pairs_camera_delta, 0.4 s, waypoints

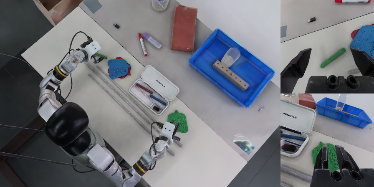R 163 134 1362, 49 -65 59, 87 38 -31, 16. L -203 -214 1455, 51 -34 79, 54 84 1, 81. Camera 1431, 1 -25 -97

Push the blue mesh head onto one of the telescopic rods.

R: position x=-103 y=-40 z=+14 rotation rx=-3.1 ry=-11.3 rz=-24.2 grip=-1 | L: position x=+118 y=+55 z=-3 rotation rx=-16.6 ry=-7.4 rz=+20.8
